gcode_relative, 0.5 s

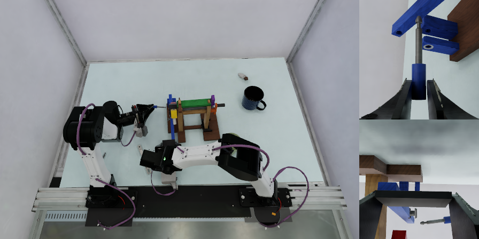R 212 77 44, 57 4 -82, -6 100 0, 56. L 382 156 87, 33 -94 -8, -36 -4 -93, 12. Camera -185 7 961, 50 2 -87, 0 -100 -3

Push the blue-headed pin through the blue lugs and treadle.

T1 G91 G1 X0.9 Y-0.6 Z0.7 A0.0 B-0.2 C-0.2 S15.2
T2 G91 G1 X-4.5 Y-7.2 Z-0.7 A0.8 B-1.2 C-1.1 S0.0
